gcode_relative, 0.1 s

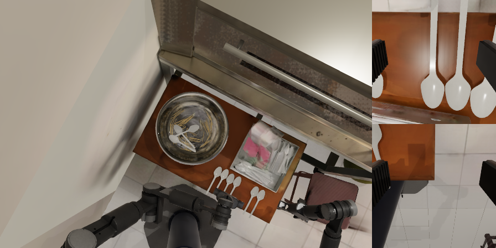R 422 -289 128, -21 0 -98, -1 -100 0, 72. L 356 -49 62, 0 -21 -98, 0 98 -20, 73. Camera 453 240 1517, 8 3 -100, 46 -89 1

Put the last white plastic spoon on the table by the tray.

T1 G91 G1 X0.0 Y0.0 Z0.0 A0.0 B0.0 C0.0 S74.6
T2 G91 G1 X0.0 Y-0.2 Z0.5 A0.0 B0.0 C0.0 S74.6
